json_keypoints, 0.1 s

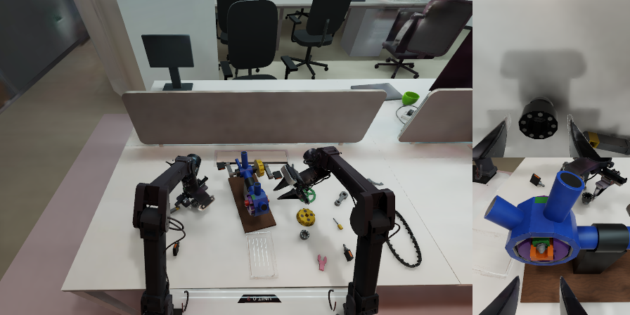R 353 -90 171, -21 83 -52, 97 26 1, 35. L 401 250 34, 0 0 -100, -76 65 0, 51. Camera -120 72 890, 67 0 -74, -1 -100 0
{"right": {"points": [378.7, -189.4, 232.6, 326.3, -97.0, 170.3, 379.6, -82.9, 170.9]}, "left": {"points": [400.9, 250.0, 153.9, 374.4, 273.0, 33.8, 428.4, 226.7, 34.1]}}

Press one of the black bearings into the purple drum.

{"right": {"points": [378.8, -189.6, 232.8, 326.3, -97.2, 170.4, 379.9, -83.0, 171.0]}, "left": {"points": [400.8, 250.0, 152.6, 389.4, 260.2, 32.6, 413.5, 239.5, 32.7]}}
